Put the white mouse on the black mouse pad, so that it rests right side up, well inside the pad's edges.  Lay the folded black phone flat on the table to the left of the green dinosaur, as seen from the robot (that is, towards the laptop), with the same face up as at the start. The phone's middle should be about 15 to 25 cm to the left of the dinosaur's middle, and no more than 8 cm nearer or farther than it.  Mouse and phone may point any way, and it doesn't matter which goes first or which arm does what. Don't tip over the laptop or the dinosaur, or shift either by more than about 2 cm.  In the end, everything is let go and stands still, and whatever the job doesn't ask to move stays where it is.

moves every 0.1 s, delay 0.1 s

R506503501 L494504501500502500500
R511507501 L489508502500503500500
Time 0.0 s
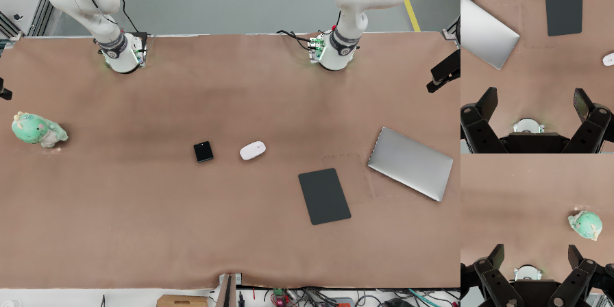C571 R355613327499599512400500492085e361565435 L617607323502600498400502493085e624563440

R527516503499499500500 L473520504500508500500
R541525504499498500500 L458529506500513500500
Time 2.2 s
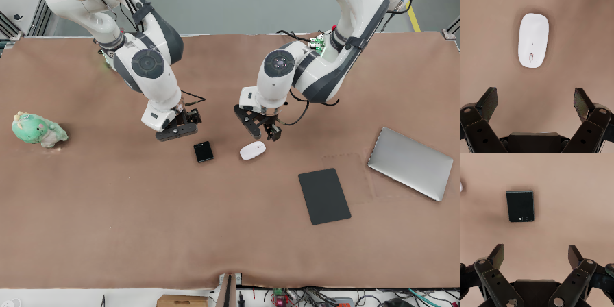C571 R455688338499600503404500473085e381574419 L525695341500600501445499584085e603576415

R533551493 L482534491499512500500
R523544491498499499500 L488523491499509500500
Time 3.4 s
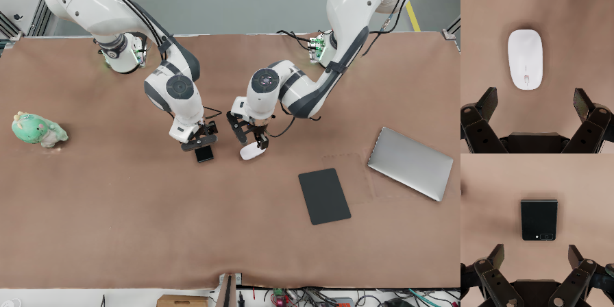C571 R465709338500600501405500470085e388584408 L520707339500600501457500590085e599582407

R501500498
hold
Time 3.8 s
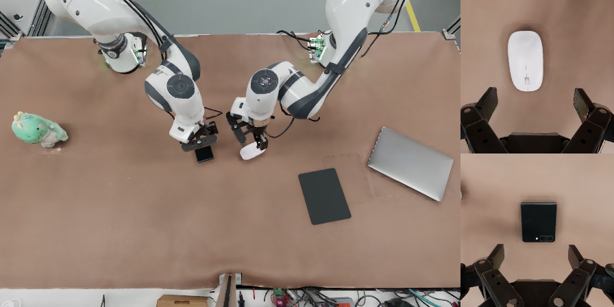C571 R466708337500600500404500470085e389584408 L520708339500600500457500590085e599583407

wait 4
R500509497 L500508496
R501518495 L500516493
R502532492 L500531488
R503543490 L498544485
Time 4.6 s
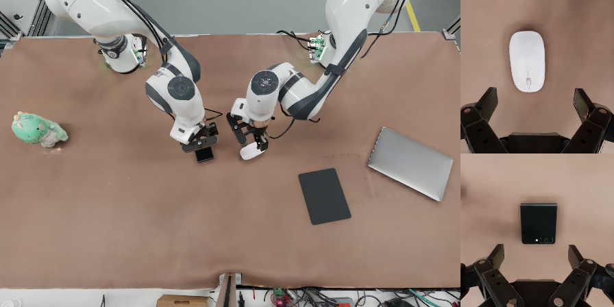C571 R466711336500600500405500470085e389585407 L520709338500600500458500591085e599584406

R503545490 L497547485
R504543491 L495546487
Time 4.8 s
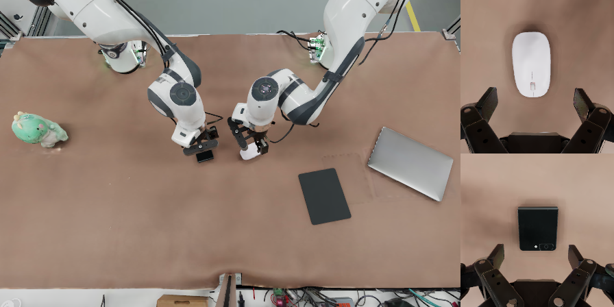C571 R466717335500600500405499470085e390588404 L521715336500600500458500591085e598587404

R503532493 L495535491
R503522495 L495525494
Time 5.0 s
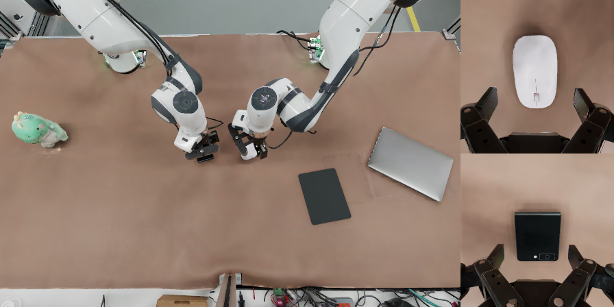C571 R466724334500600500405500470085e392592401 L521722335500600500458500591085e596591400

R502513496 L496515497
R501507498 L497509498
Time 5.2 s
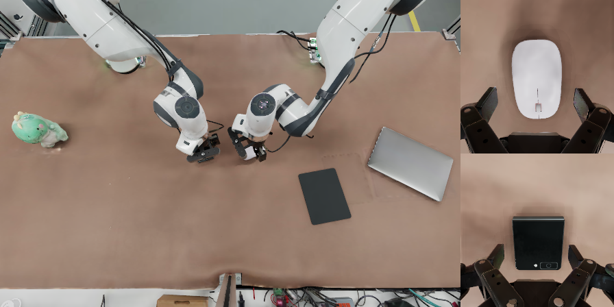C571 R466728333500600501405500470085e393595399 L520726334500600501458499591085e595593398

R500505498 L497506498
R500504499 L498505499
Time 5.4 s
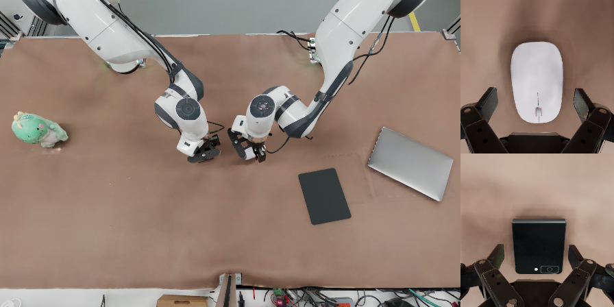C571 R467729333500600501405500470085e394596399 L520728334500600501458499591085e595594398

R500505499 L498507499
R500507499 L498509499
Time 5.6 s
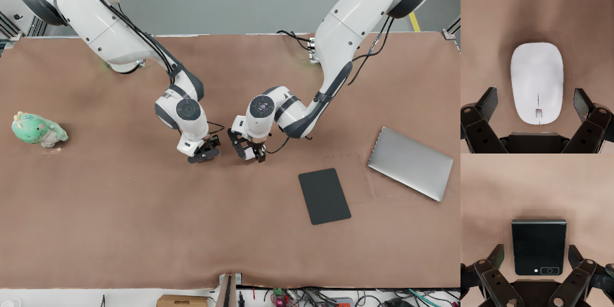C571 R467730333500600500405500470085e394596399 L520728334500600501459499591085e594595397

R500508499 L498510499
R500509499 L498510499
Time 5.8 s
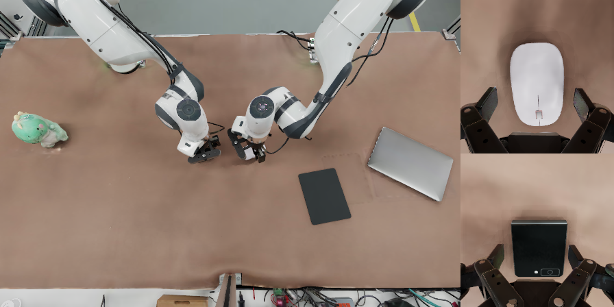C571 R467731333500600500405500470085e394596398 L520729334500600501459499591085e594595397

R498508500 L499510501
R497507501 L499509502
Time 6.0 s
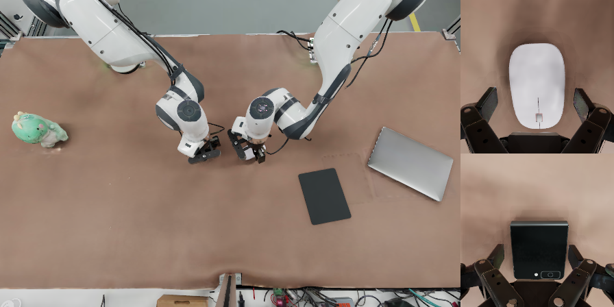C571 R467732333500600500405500470085e394597398 L520730334500600501459499591085e594596397

R497504501 L499506502
R497502501 L499504502
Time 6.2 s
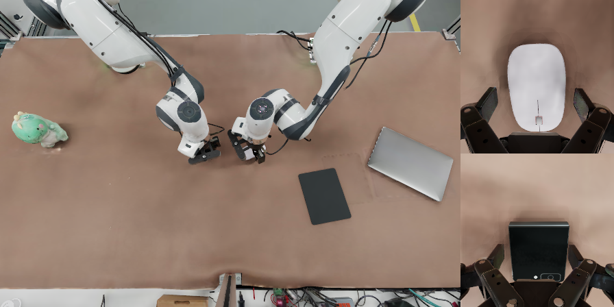C571 R466733333500600500405500470085e395598398 L520732334500600501459499591085e594596396

R498500501 L499502501500497500500
R498499501 L500501501499497500500
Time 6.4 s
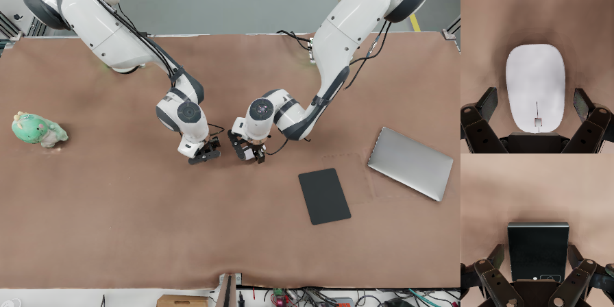C571 R466734333500600500405500470085e395598397 L520732334500600501459499591085e594597396

R498499501
R498499501
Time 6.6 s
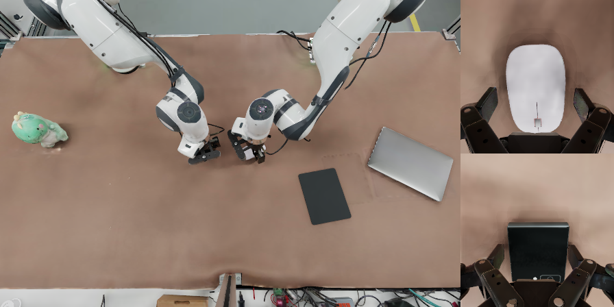C571 R466734333500600500405500470085e395598397 L520732334500600501458499591085e594597396

R498499501 L501501502
R498499502 L501500502
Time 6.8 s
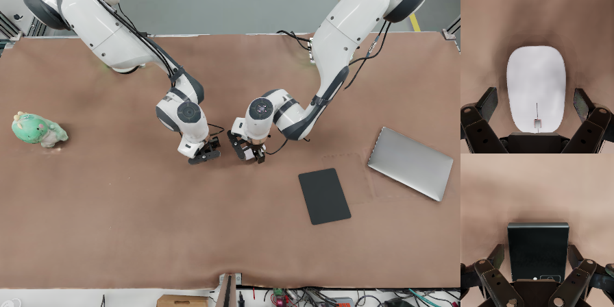C571 R466734333500600500405500470085e395598397 L520732334500600500457500590085e593597396

R498499502 L501500501
R498499502
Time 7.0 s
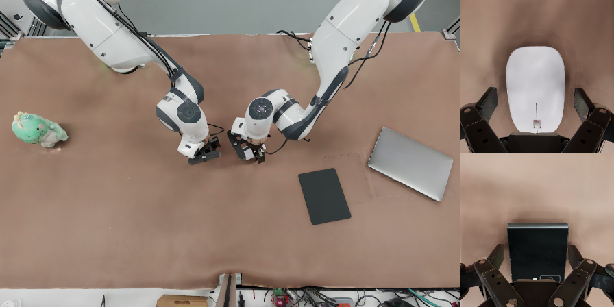C571 R466734333500600500404500470085e395598397 L520732334500600500457500590085e593597396

R498499502 L502500501
R498499502 L501500501
R498499502
R498499502
R498498502
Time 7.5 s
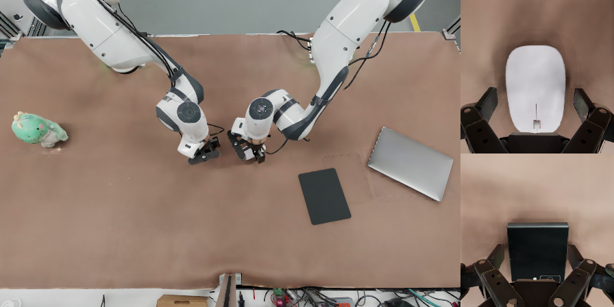C571 R466734333500600500404500470085e395598397 L520733334500600500457500590085e593597396

R499498501
R499497501
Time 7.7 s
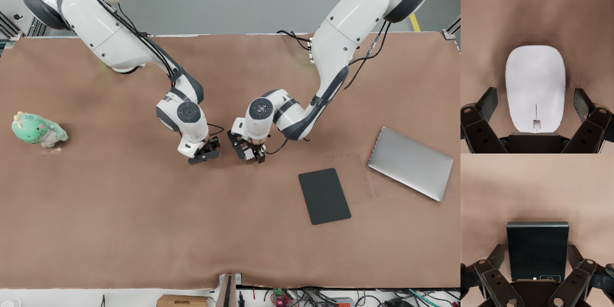C571 R466734333500600500404500470085e395598398 L520733334500600500457500590085e593597396

R499498500
hold
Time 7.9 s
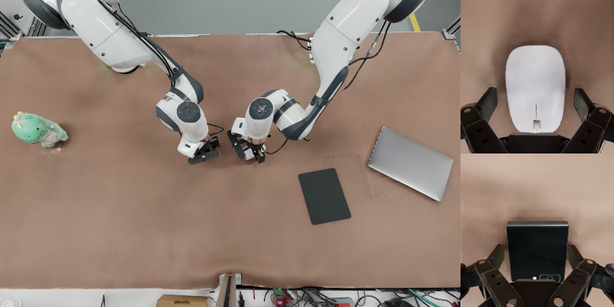C571 R466734333500600500404500470085e394598398 L520733334500600500457500590085e593597396

hold
hold
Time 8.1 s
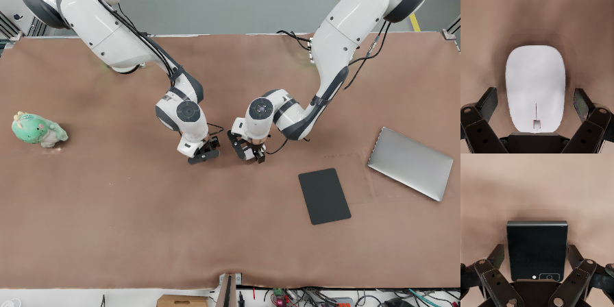C571 R466733333500600500404500470085e394597398 L520733334500600500457500590085e593597396

hold
hold
R500500500500500500460 L501499501500500500460
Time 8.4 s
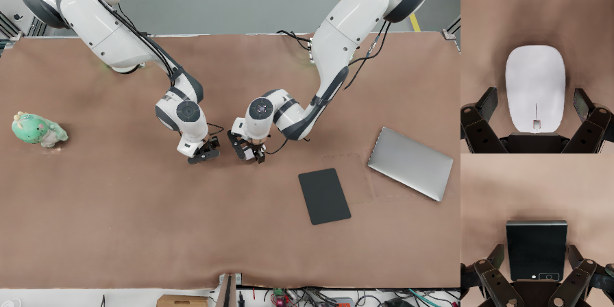C571 R466733333500600500404500470085e394597398 L520733334500600500457500590085e593597396

R500500500500500500460 L501498501500500500460
R500499500500500500460 L501498501500500500460
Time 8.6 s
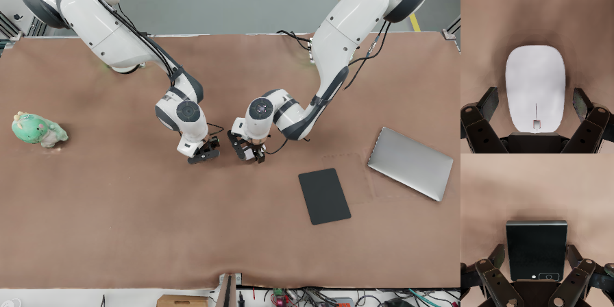C571 R466733333500600500405500470078e394597398 L520733334500600500457500590076e593597396

R500500500500500500460 L501498501501500500460
R500499500500500500460 L501498501501500500460
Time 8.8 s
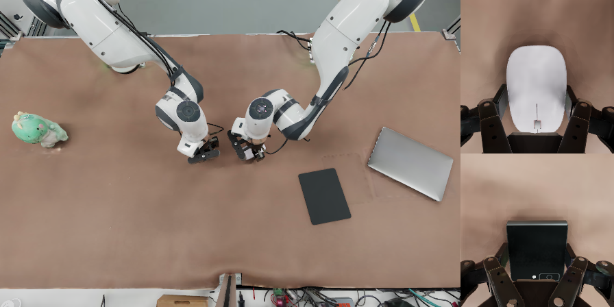C571 R466734334500600500405500470072e394597398 L520733334500600500457500590062e593597396

R500499500500500500460 L501498501501500500460
R499494500 L502493500501499500460
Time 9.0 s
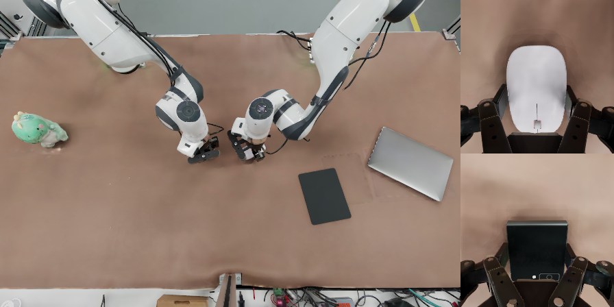C571 R466734334500600500405500470072e394597398 L520733334500600500457500590062e593597396

R498490500 L502488500501498500490
R490479501 L510478495501494500490
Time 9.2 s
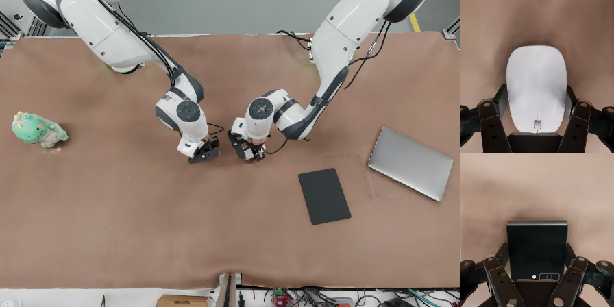C571 R466733334500600500405500470072e394597398 L520732334500600500457500590062e593597396

R482470502 L518469490501491500490
R463463505 L535464481501486500490
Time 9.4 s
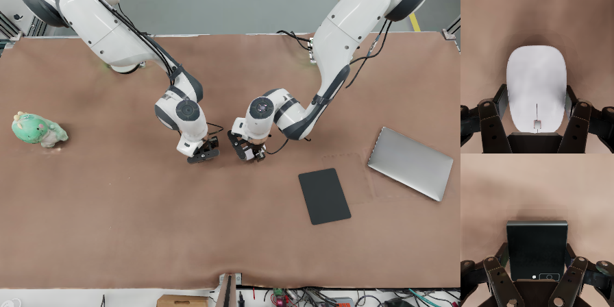C571 R465732333500600499404500470072e394596399 L520730332500600499455501589062e594595397

R446459508 L549463474502483500490
R429462512 L563468467503480500490
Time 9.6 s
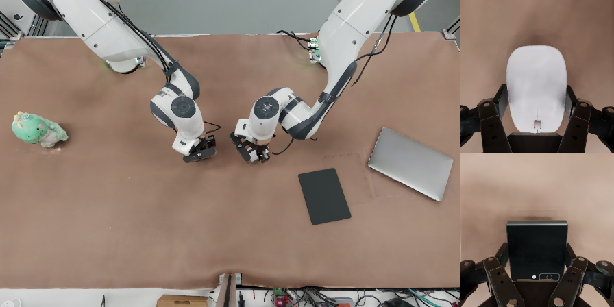C571 R461727332499600498404498471072e391592401 L525725329500600498450502586062e597593398

R420465517503499498490 L571473462503479500490
R416471519503499498490 L574481459503478501490
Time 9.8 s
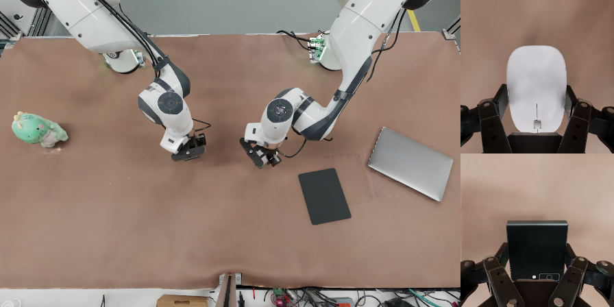C571 R450722333497600498404497471072e386586404 L534720322500600498442502581062e601590398

R416476520502499497490 L572487459503477501490
R418481520502499497490 L570493459503477501490
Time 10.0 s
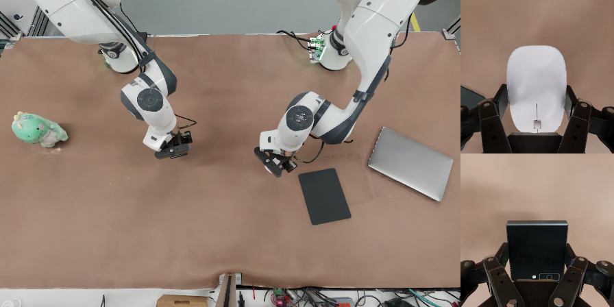C571 R436719334497600499404497472072e380580409 L546718315501600498433502574062e605588398

R420484519501499496490 L568496458503477501490
R420487517501498496490 L565499455503478502490
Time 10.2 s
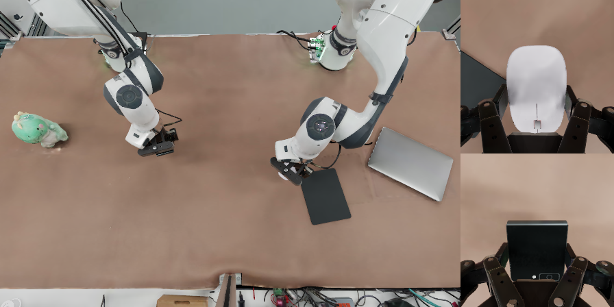C571 R423717336497600500404497472072e375576414 L558717308501600498425502566062e609588397

R421489515500498497490 L563501452502478502490
R420491513500498497490 L557508452502479502490
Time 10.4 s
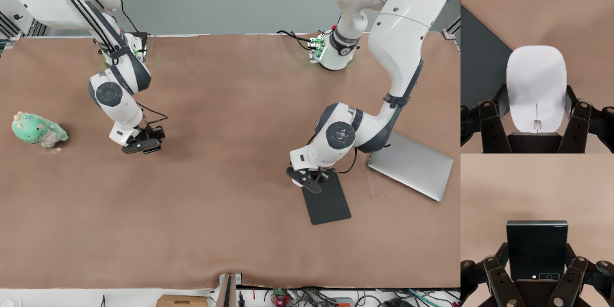C571 R410716339497600501404498472072e371573418 L570716302502600498418502558062e612588396

R420493512499499497490 L550515453502480502490
R420495510499499497490 L537523460503483503490
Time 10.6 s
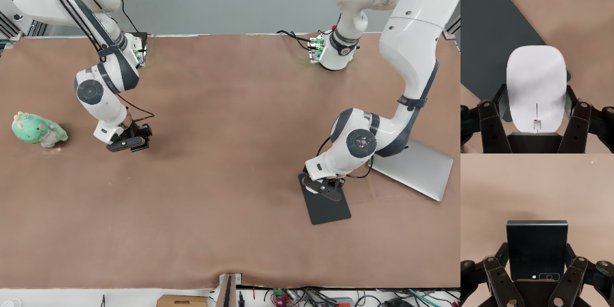C571 R397716341497600501404498471072e368570422 L581715296502600498413503549062e615589395

R420497509499499497490 L527528465503486503490
R421501508499499497490 L513528474503489503490
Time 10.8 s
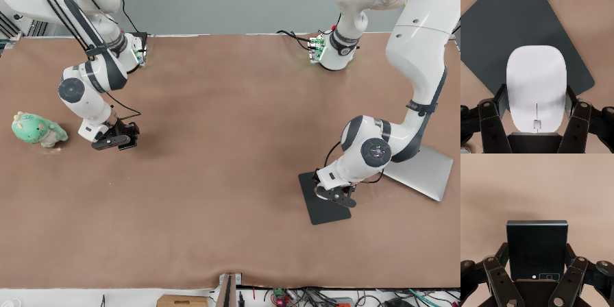C571 R384716343498600501404498472072e365569425 L589717291502600498409503541062e617592392

R422504507499499497490 L503526481503492503490
R429509505498499497490 L495518487502495503490
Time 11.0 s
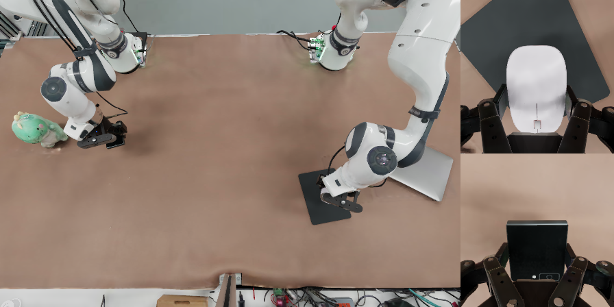C571 R371717345498600502404498472072e362568427 L592721288502600498407503537062e618595390

R435512504498498498490 L492512490502497503490
R450516501498498498490 L492507491502498503490
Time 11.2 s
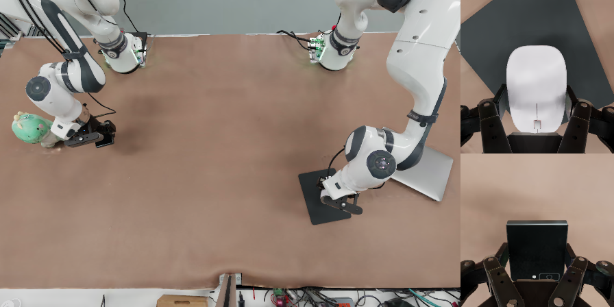C571 R359719347498600502404498472072e360568427 L593723288502600499406502535062e618597388

R463520498499498498490 L492505491501498503490
R479521495499498498490 L493505492502498502490
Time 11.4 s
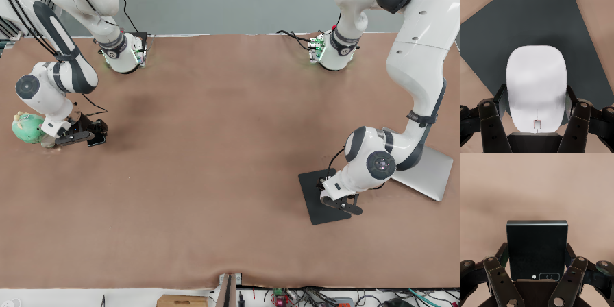C571 R350720348498600501404498472072e358568426 L593723288502600499406502535062e618597388

R489521492499498498490 L493506492502498502490
R496515491499498498490 L494506493
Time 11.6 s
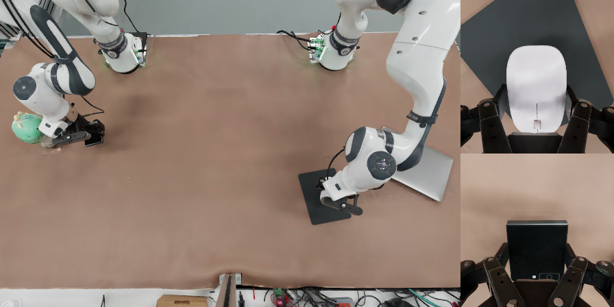C571 R347723349498600501404499473072e356569425 L592723287501600499406501534062e618597388

R498509490499497498490 L495504493
R498504489499497499490 L496502495
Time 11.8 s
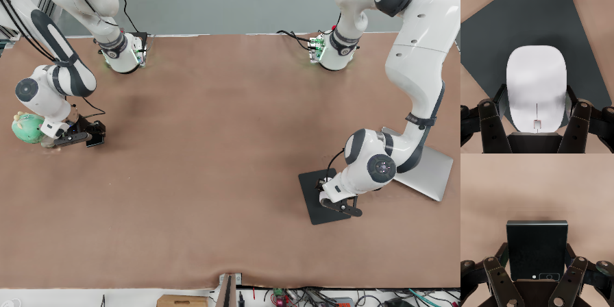C571 R347725350499600501404499473072e356570423 L591724287500600501406500533062e618599387

R497501489 L499499497
R497500488 L501497499
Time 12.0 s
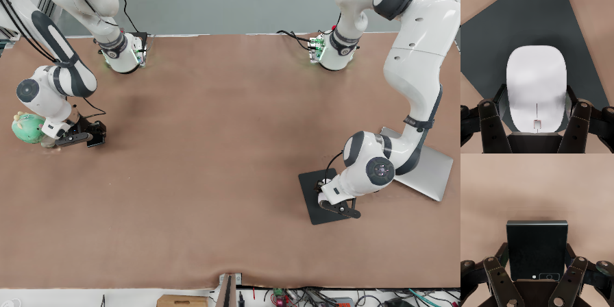C571 R347726350499600501404499472072e355570422 L590725286500600501405499533062e617600386

R497500489 L502497501
R497501489 L503498502
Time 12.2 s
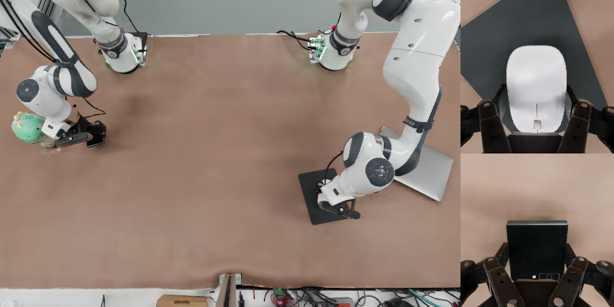C571 R347726349499600501404499472072e355570422 L590725285500600501405500533062e617601386

R498502491 L502498502
R500503494 L501498503
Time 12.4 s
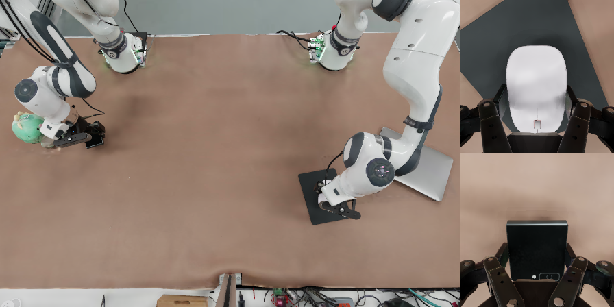C571 R346725348499600500404499471072e355570422 L591725285500600501405500532062e617601386

R502503497 L501498503
R503502499 L501498503
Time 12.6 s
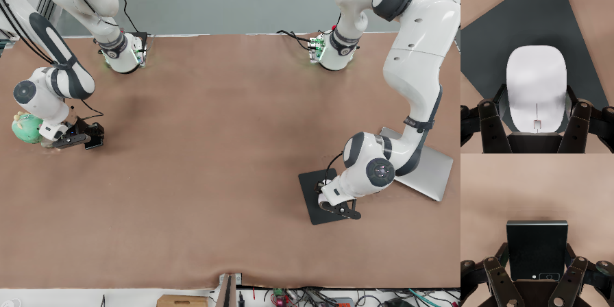C571 R345726347499600500405499470072e355571421 L591725285500600501405500532062e617601386

R503500500 L501498503
R502498501 L501498503
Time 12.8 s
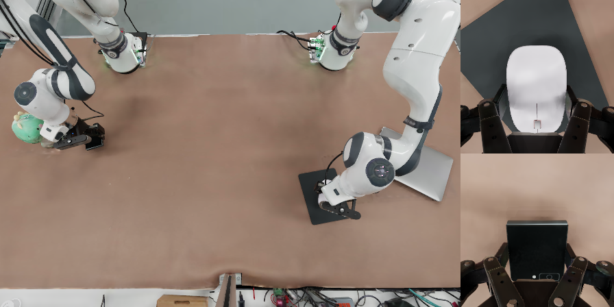C571 R346726347499600500405499470072e354571420 L591725285500600501405500533062e617601386

R501498501 L501498503
R500498501 L501498503
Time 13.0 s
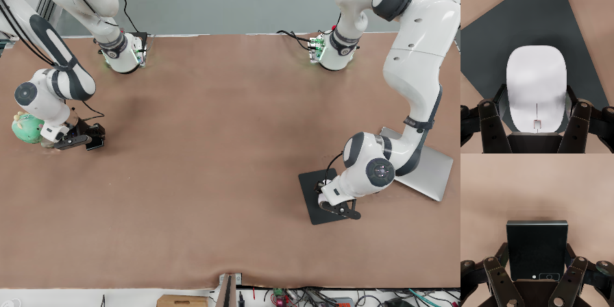C571 R346727346499600500405500470072e354571420 L591725285500600501406500533062e617601386

R500498501 L501498503
R500498501 L501498503
